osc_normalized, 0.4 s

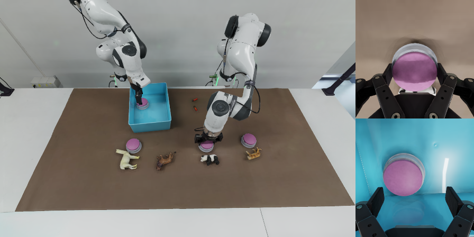R 324 -227 87, -1 1 -100, 100 6 0, 87. L 618 161 38, -5 0 -100, -5 100 0, 79. Camera 1052 -27 891, -58 3 -81, 2 100 2

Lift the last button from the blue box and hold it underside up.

[0.003, 0.001, 0.001, -0.002, -0.001, 0.003, -0.99, -0.003, 0.000, 0.001, -0.008, 0.005, 0.001, 0.11]
